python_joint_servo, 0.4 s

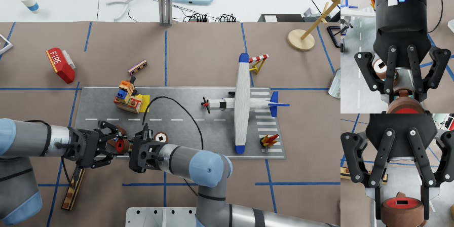R joints 13 -53 83 -25 86 -2, 326 116 97, 28 74 -62, 96 -18 21, 32. L joints -26 -102 -104 -150 -111 21, 325 137 120, 6 -64 -77, -95 21 -25, 52. Camera 226 -18 691, 35 -1 -94, -1 -100 1
right.servo_j([0.227, -0.924, 1.449, -0.442, 1.500, -0.039])
right.gripper.move(0.032)
left.servo_j([-0.451, -1.772, -1.817, -2.617, -1.936, 0.367])
left.gripper.move(0.052)

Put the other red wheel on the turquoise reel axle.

right.servo_j([0.226, -0.925, 1.451, -0.441, 1.501, -0.039])
right.gripper.move(0.000)
left.servo_j([-0.454, -1.762, -1.830, -2.615, -1.941, 0.367])
left.gripper.move(0.012)
